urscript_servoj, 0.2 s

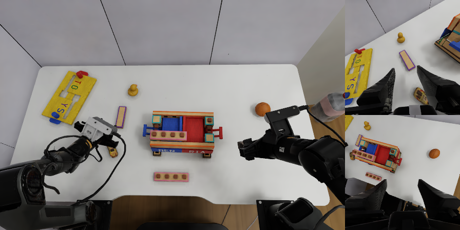R joints 28 52 -46 1 60 15, 193 -203 239, 39 24 -89, 26 -95 -15, 82. L joints 12 91 -16 43 -37 -6, 309 283 86, 73 -25 -63, -43 -89 -14, 55. Camera 12 8 854, 40 3 -92, 0 -100 -4
servoj([0.4920, 0.9117, -0.8049, 0.0158, 1.0467, 0.2543]) # right
rq_move(46) # right
servoj([0.2090, 1.5873, -0.2735, 0.7521, -0.6401, -0.0994]) # left
rq_move(114) # left

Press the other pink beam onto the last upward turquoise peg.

rq_move(47) # right
servoj([0.1837, 1.6793, -0.2591, 0.8991, -0.7364, -0.0203]) # left
rq_move(113) # left
